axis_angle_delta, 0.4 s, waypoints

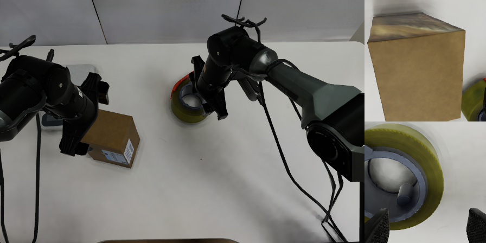R 375 -24 105, 1 17 -99, -93 -35 -7, 60. L 278 214 189, 14 -8 -99, 95 -26 15, 99. Camera 9 31 772, 42 -1 -91, -1 -100 0

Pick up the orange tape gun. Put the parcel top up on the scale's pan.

right position: 0.1 0.0 -0.5; rotation: -0.47 0.20 -0.86 4.2; gripper: 6.0
left position: 0.6 -0.8 -0.1; rotation: 0.58 -0.55 0.60 1.8; gripper: 10.0
